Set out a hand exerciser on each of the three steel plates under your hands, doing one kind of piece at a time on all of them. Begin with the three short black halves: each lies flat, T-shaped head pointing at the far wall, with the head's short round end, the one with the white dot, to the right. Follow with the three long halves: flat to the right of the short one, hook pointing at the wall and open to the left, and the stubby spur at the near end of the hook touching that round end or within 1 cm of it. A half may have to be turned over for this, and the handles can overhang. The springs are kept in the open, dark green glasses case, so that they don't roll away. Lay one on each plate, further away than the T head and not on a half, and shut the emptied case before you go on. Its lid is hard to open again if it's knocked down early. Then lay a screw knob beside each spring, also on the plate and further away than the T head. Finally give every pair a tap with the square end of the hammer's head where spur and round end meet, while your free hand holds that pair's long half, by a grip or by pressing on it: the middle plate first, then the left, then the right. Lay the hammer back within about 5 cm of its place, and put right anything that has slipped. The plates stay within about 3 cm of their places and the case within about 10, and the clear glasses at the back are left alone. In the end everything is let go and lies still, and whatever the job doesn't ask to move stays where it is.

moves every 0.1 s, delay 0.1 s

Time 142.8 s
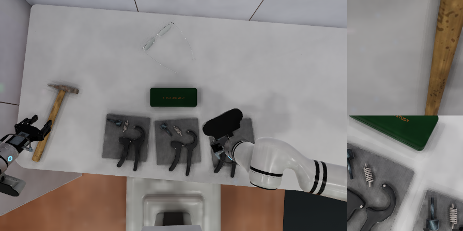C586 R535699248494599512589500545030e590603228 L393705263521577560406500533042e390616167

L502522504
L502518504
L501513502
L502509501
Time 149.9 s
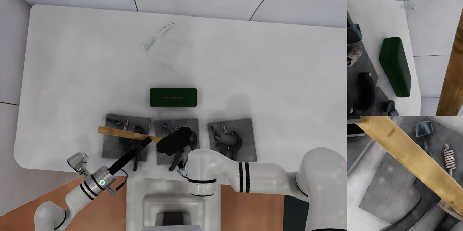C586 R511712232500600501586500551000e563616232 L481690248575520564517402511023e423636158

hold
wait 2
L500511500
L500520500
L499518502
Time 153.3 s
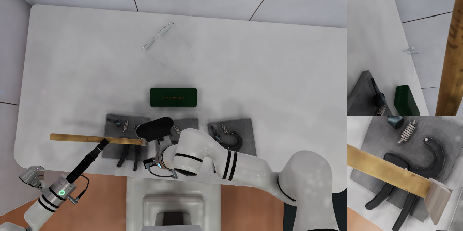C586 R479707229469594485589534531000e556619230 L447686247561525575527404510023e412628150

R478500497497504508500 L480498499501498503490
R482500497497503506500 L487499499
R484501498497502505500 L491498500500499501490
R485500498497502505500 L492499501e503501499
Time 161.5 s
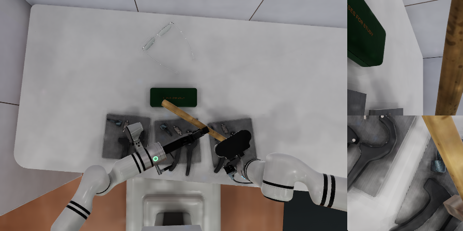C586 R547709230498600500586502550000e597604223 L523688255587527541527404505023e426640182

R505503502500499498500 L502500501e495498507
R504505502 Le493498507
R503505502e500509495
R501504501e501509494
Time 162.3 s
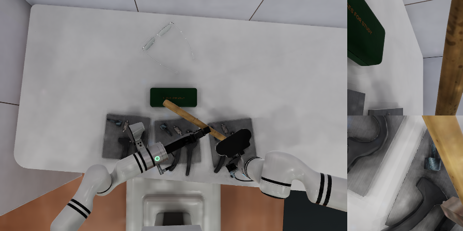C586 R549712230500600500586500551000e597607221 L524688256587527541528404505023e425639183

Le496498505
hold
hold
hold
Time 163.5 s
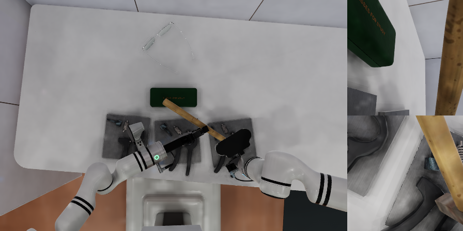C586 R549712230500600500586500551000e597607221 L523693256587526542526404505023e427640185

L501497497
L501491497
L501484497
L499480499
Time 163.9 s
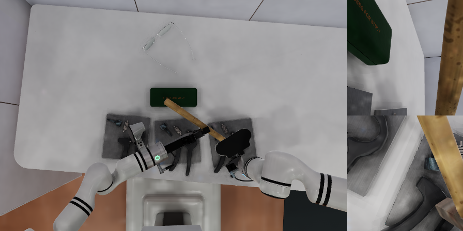C586 R549712230500600500586500551000e597607221 L524690256587527541527404505023e426639185

L498488499e485495503
L498498499e493497504
L498502501
hold
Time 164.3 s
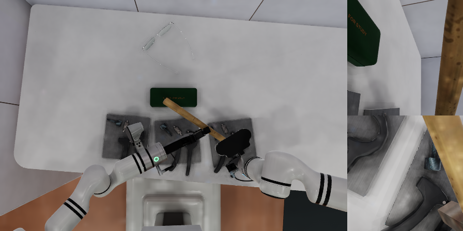C586 R549712230500600500586500551000e597607221 L523686255587527541527404505023e421638185

hold
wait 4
R500498500 L495501500498498499490
R500496500 L489502500496496498490
R506491501501500502500 L478503501493491496490
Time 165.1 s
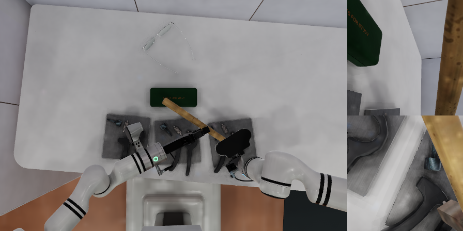C586 R549711230500600500586500551000e598605220 L521687256586527543526404508023e420638183

R512487502502500504500 L471503502491488494490
R523489505502501506540 L467504502490487493490
R528492506502501508540 L466504502490487493490
R532490506501502505540 L467503501490488493490
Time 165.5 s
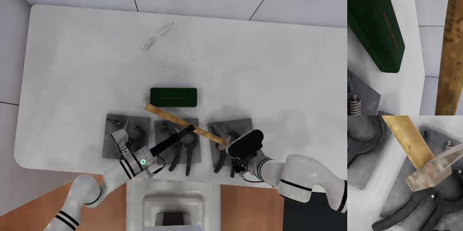C586 R554708231492600502585505553017e605600216 L511689256581527552517404523023e418637176

R531488506500502502533 L467503502490488493490
R529481509500502497519 L468502502490489493490
R529476508499502493510 L470502502491490494490
R518481507499500494500 L480500501494493496490
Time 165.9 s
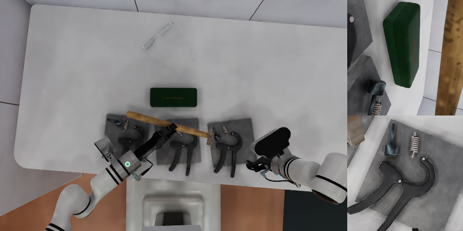C586 R566702233492600502586506551058e611590210 L498690257574529560503408539023e416636168

R514484506499500495500 L478501501494492496490
R513484504498500494500 L472502501492491494490
R509488504499500496500 L465505502490489493490
R502495502 L466503502490489493490
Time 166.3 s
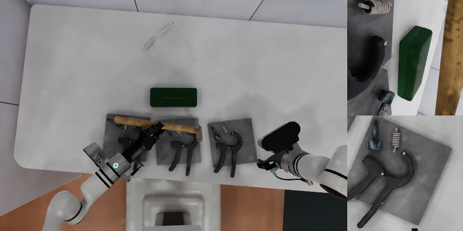C586 R572696235499600500586500551059e611584212 L488692258569531566491414550023e413634164

L468502502490490493490
L466503502491490494490
L465503502491490495490
L467503501490490494490
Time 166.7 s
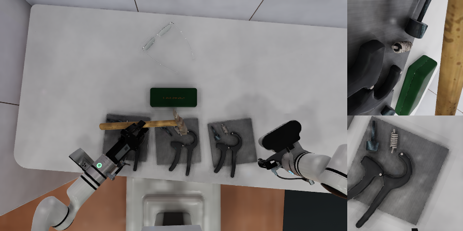C586 R572695235500600500586500551059e611583213 L475693259562535571475423559023e409631161

L467503502490490494490
L466504501490491494490e491492494
L466503501490491495490e490491495
L467503501491491496490
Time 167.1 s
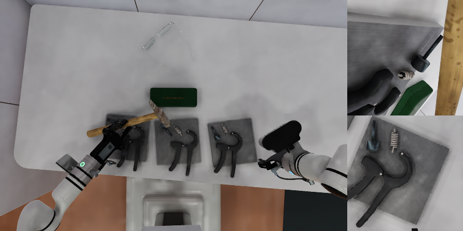C586 R572695235500600500586500551059e611583213 L459695260554542573458438566023e403626160

L468503502491491495490
L467504501490491495490
L467503501490491496490
L468503501490491496490
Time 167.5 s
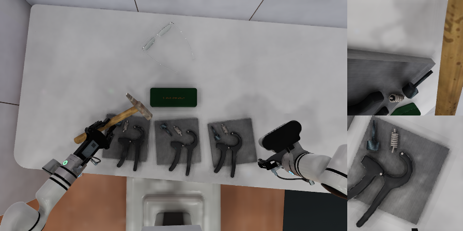C586 R572695235500600500586500551059e611583213 L448697261548548573446450568023e398622160

L468503502490491496490
L467503502490491496490
L467503502490491497490
L467504501490491497490
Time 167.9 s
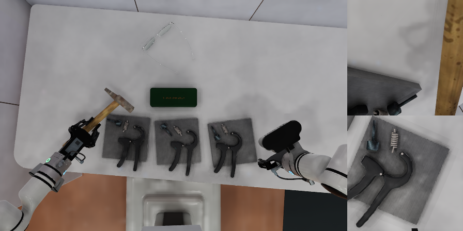C586 R572695235500600500586500551059e611583213 L435699261541557572434464566023e391615164

L468503502490491497490
L466504502490490498490
L465504502490490499490e487481514
L466503501490490498490
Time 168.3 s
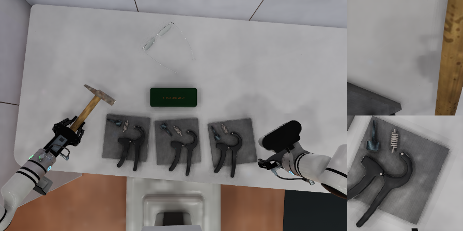C586 R572695235500600500586500551059e611583213 L420701262533567567421480558023e384606171

L466503502491491499490
L464504502490489499490
L465503502490489500490
L465503503491489500490
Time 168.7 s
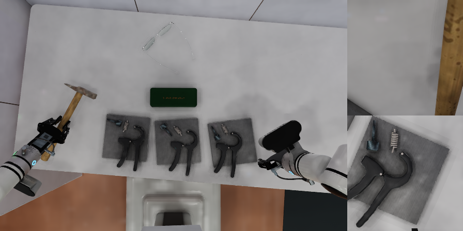C586 R572695235500600500586500551059e611583213 L407703262525575561413490548023e380598179

L465503503491488500490
L465504503491488501490
L474510504494492501490
L481517504496495501490
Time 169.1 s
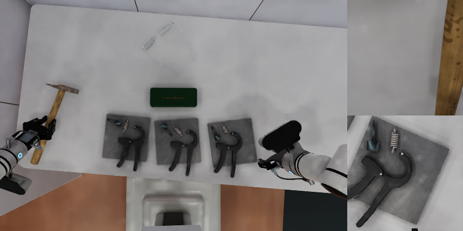C586 R572695235500600500586500551059e611583213 L395705263516582555406495534023e379593188

L493521500498498500490
L500520501
L501514501
L500509501
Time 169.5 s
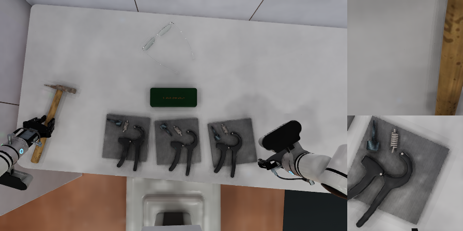C586 R572695235500600500586500551059e611583213 L393713263515583553406496532023e381597191

L499503502500500500517
L498501501500500500517
L498499501500500501514
L497500499
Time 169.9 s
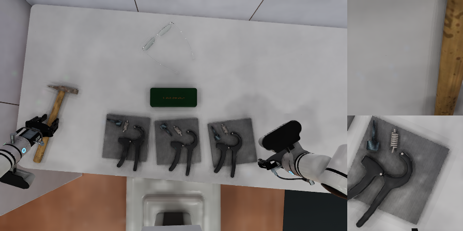C586 R572695235500600500586500551059e611583213 L394714264515583553406496533038e382599191

L497500499
L497501499
L498500500
L499496500
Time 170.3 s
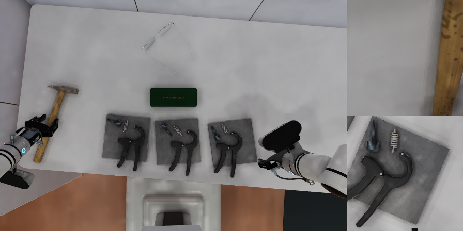C586 R572695235500600500586500551059e611583213 L393714264515583553405496532038e381598191

L499491500e497494495
L499482499500500500522
L499476498501502501522
L497483499500500501514
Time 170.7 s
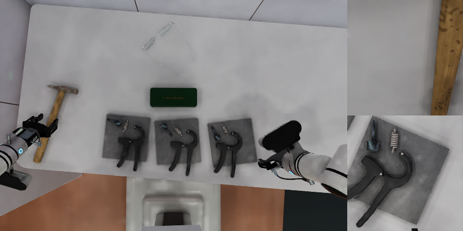C586 R572695235500600500586500551059e611583213 L394708263515583553406496533057e380594190

L497486498
L499485497
L498484497
L498488497
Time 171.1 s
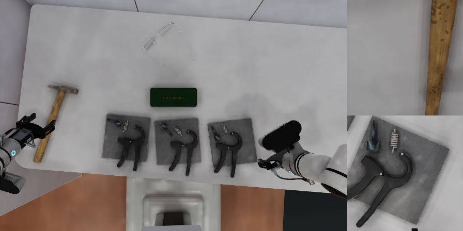C586 R572695235500600500586500551059e611583213 L393701263515583553406496533059e378588189

L498491497
L499495498
L499495498
L500495498
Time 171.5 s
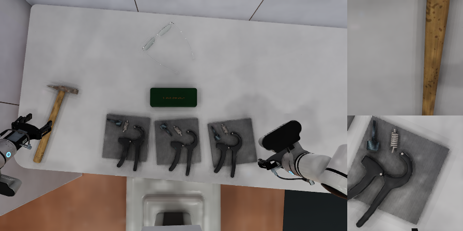C586 R572695235500600500586500551059e611583213 L393699262515583553406496533059e378584189

L499494498
L499494497
L499495497
L499497499
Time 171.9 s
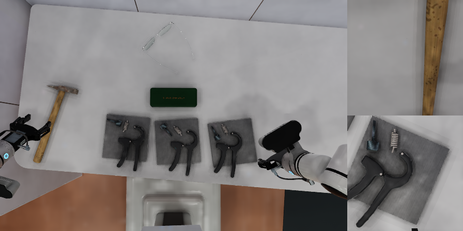C586 R572695235500600500586500551059e611583213 L392696261514584553406496533059e377582188

hold
hold
hold
hold
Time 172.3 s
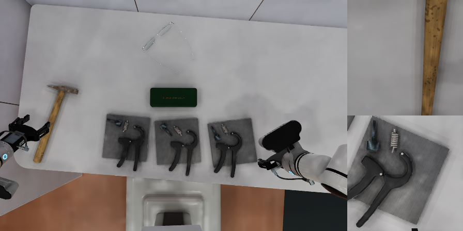C586 R572695235500600500586500551059e611583213 L392696261514584553406496532059e377581188

hold
hold
hold
hold
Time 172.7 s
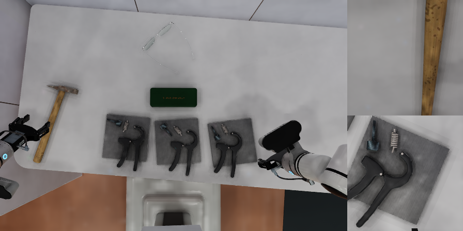C586 R572695235500600500586500551059e611583213 L392696261514583553405496532059e377581188

hold
hold
hold
hold
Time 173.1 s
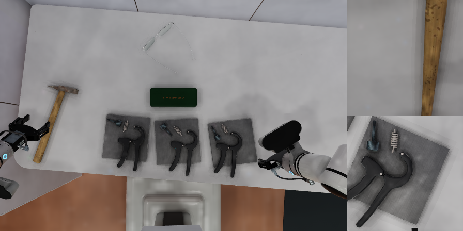C586 R572695235500600500586500551059e611583213 L392696261514583553405496532059e377581188

hold
hold
hold
hold
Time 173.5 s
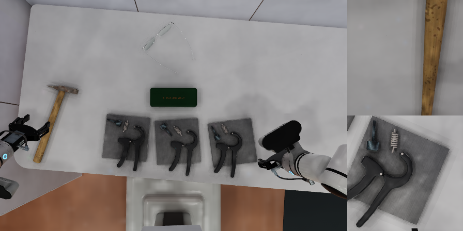C586 R572695235500600500586500551059e611583213 L392696261514583553405496532059e377581188

done
